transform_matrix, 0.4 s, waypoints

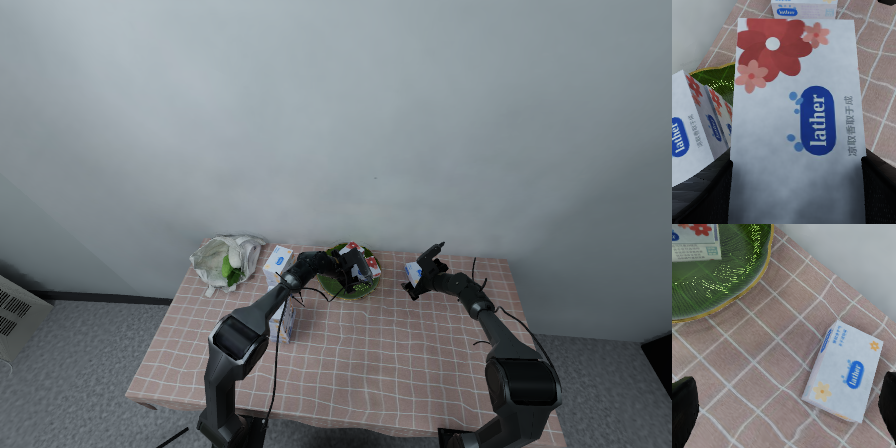R 441 -208 147, 55 31 -77, 64 -75 16, 99. L 420 -3 177, 35 -52 -78, -90 -41 -13, 54. Camera -43 29 962, 65 4 -76, 7 -100 1
right matrix: 0.530 0.643 0.553 0.441 0.588 -0.749 0.307 -0.208 0.611 0.162 -0.775 0.147; gripper: 0.099
left matrix: 0.257 -0.902 0.347 0.420 -0.747 -0.413 -0.520 -0.003 0.613 -0.126 -0.780 0.177; gripper: 0.054

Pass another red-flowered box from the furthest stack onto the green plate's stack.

right matrix: 0.740 0.401 0.541 0.470 0.348 -0.915 0.202 -0.252 0.576 0.039 -0.817 0.100; gripper: 0.100
left matrix: 0.517 -0.748 0.416 0.433 -0.607 -0.663 -0.439 0.011 0.604 -0.025 -0.797 0.192; gripper: 0.014
